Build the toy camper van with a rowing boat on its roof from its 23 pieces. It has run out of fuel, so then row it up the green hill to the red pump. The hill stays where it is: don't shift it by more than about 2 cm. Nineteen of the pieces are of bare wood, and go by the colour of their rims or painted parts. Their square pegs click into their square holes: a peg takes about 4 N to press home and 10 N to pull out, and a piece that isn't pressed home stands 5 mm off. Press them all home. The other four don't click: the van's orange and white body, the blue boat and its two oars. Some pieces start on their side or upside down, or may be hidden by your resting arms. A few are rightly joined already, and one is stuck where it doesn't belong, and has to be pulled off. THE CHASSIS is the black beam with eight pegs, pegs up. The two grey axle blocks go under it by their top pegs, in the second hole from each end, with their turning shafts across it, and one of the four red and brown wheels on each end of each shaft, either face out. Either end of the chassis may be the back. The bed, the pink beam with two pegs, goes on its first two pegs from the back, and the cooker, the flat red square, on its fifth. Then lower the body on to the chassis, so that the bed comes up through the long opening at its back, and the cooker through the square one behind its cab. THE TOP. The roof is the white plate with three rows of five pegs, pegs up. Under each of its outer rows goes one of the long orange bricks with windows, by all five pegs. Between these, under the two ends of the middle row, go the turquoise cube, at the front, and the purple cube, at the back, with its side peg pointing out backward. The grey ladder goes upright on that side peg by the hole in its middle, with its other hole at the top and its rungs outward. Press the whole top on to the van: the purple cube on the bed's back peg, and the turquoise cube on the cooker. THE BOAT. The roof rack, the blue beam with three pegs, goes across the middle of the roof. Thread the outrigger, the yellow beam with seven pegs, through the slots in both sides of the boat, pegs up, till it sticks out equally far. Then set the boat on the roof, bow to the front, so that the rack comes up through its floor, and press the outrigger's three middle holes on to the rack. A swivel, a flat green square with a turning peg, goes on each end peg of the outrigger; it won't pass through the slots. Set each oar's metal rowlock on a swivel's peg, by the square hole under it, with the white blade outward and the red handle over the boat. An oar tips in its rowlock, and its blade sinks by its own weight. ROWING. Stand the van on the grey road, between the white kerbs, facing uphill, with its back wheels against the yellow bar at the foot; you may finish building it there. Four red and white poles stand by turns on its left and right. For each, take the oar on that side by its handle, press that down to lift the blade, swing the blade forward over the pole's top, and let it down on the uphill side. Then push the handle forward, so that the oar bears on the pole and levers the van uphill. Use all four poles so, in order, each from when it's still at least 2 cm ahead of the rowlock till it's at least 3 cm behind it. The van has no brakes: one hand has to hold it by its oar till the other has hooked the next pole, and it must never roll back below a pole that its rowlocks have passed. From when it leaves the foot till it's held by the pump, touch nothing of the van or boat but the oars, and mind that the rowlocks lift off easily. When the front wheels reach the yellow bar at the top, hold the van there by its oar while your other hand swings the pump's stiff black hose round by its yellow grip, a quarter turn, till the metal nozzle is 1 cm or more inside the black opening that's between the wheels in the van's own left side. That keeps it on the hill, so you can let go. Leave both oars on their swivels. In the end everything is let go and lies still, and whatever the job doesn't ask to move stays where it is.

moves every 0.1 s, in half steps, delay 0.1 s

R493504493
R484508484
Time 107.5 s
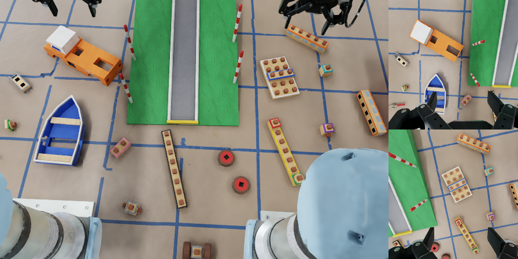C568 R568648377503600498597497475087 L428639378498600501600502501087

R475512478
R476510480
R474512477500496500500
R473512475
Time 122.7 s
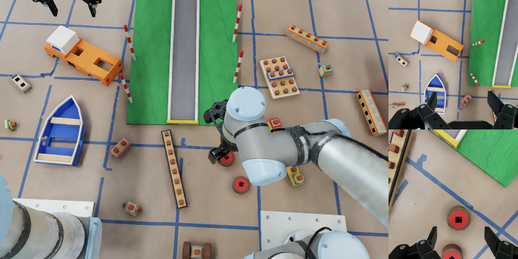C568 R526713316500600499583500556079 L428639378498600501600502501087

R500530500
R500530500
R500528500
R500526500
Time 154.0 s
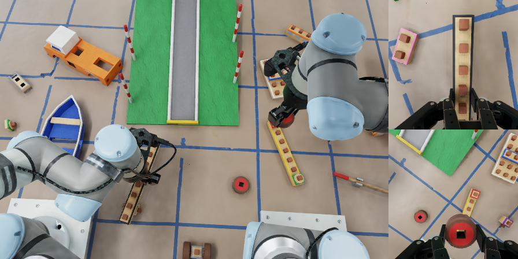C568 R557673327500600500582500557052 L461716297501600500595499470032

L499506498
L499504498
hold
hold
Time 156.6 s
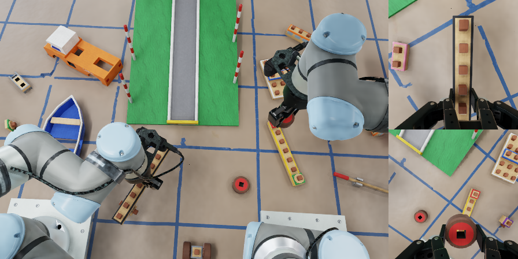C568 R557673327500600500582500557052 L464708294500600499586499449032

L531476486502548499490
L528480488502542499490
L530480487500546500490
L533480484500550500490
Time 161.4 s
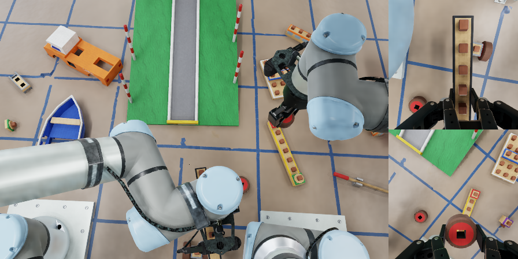C568 R557673327500600500582500557052 L509699269499600498401499486032

L515506494500520500490
L514506495500520500490
L512506496499518498490
L512506496501518497490
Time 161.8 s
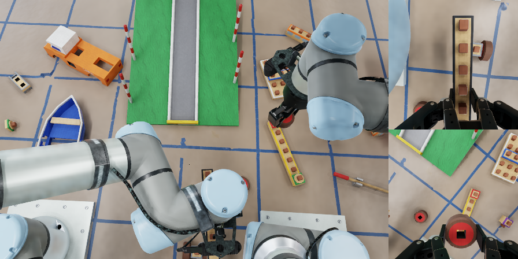C568 R557673327500600500582500557052 L511700268499600498400499495032

L510504498501516497490
L510504498502512499490
L509504499500510500490
L506506498500506500490
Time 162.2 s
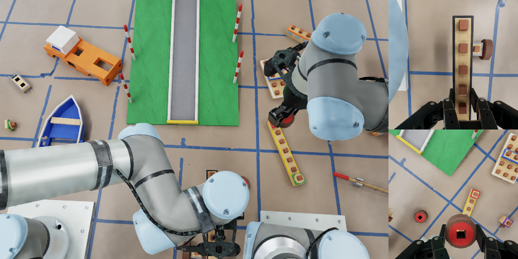C568 R557673327500600500582500557052 L512701267500600498400500501032

L507504500
L506504501
L506504501500504500490
L506504501
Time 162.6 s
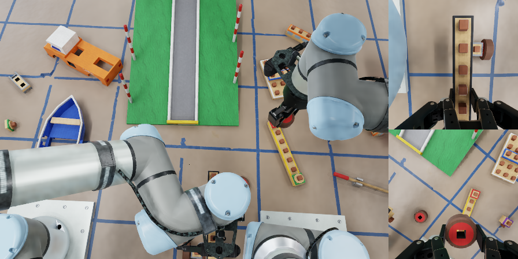C568 R557673327500600500582500557052 L512702267499600498400499503032

L506506501
L506506501
L506506501
L506506501501502497490
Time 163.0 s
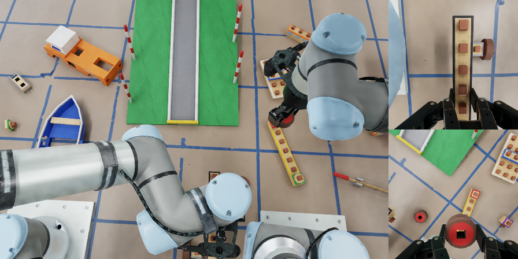C568 R557673327500600500582500557052 L513703267499600498400499505032

L504504499
L503502501
hold
hold
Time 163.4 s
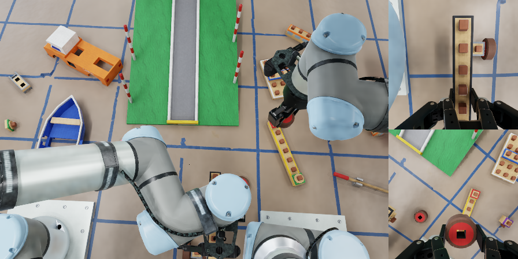C568 R557673327500600500582500557052 L513703267500600498400500505032

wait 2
L491502501
L481504501
L472504502
L472504502
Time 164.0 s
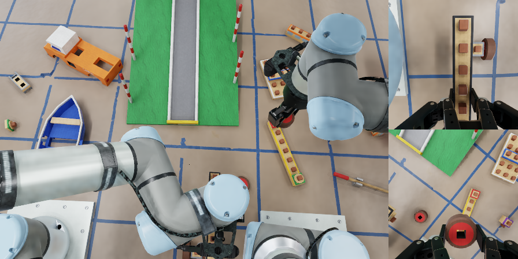C568 R557673327500600500582500557052 L512704267500600498400500506032

L472506502
L474508501
L477510502500502500490
L477510502
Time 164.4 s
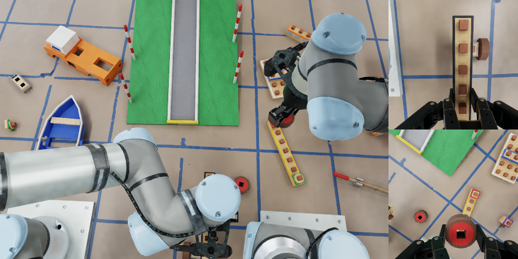C568 R557673327500600500582500557052 L509705267500600498400500506032

L478510500
L481510501
L481508501
L484508501
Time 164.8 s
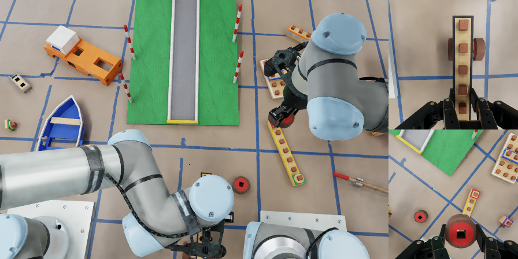C568 R557673327500600500582500557052 L506706267500600498400500506032

L487506502
L487506502
L491504501
L494506502
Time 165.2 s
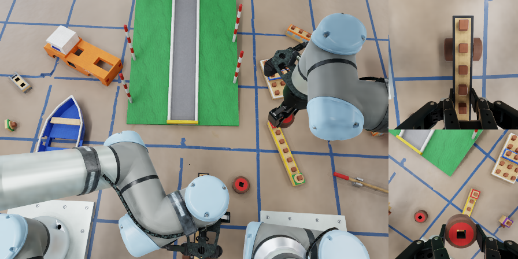C568 R557673327500600500582500557052 L504707267500600498400500507032

L496506501
L498506501
L498508501
L498508501
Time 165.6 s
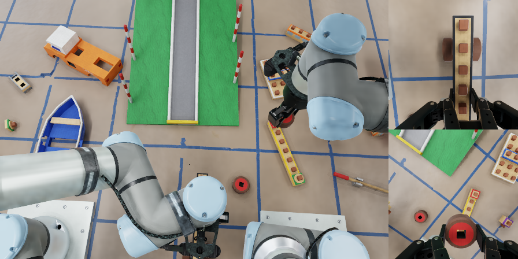C568 R557673327500600500582500557052 L504708267500600498400500507032

L498510501
L498510501
L498508501
L498508501
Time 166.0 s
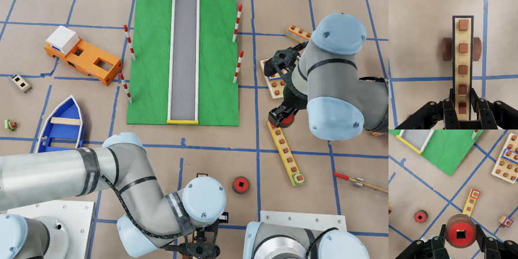C568 R557673327500600500582500557052 L504709267500600498400500507032

L498508501
L498510501
L498510501
L498508501
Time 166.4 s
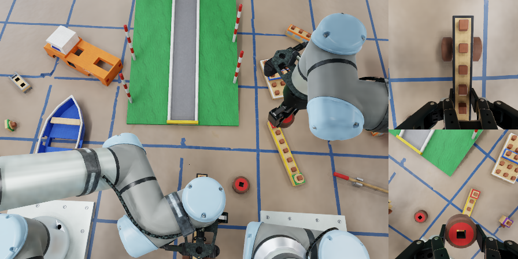C568 R557673327500600500582500557052 L503710267500600498400500507032

L498506501
L498504501
hold
hold
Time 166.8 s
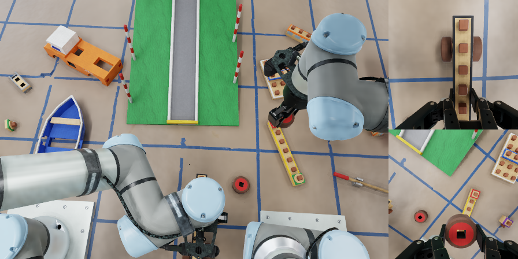C568 R557673327500600500582500557052 L503711267500600498400500507032

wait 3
L502502499
hold
L502504499
L502506499
L502506499
L502508499
L501506497
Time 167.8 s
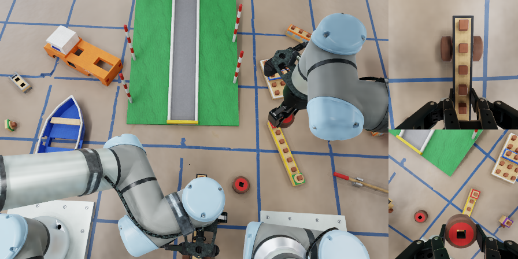C568 R557673327500600500582500557052 L503711267500600498400500506032

L499506498
L499506498
L499508498
L500506500
